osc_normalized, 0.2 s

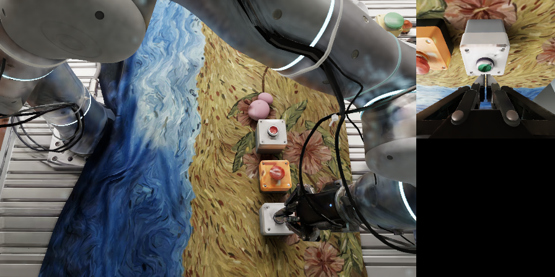R 521 -261 113, -48 -1 -88, 0 -100 1, 0. Camera 366 -352 842, -2 37 -93, 100 1 -2

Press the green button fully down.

[0.001, -0.001, -0.015, 0.000, 0.000, 0.000, 1.00]
